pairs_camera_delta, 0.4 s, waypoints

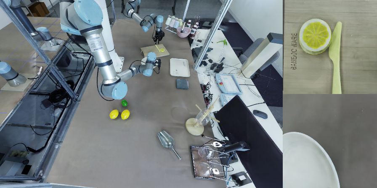R 91 -284 1322, 2 10 99, -4 99 -10, 28. L 211 -682 1620, 0 57 82, -95 26 -19, 35. Camera 997, 1 -58 -81

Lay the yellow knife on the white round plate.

R: position x=-1 y=-5 z=-27 rotation rx=+0.1 ry=+0.0 rz=-0.1 grip=+4 | L: position x=+0 y=+0 z=+0 grip=-1
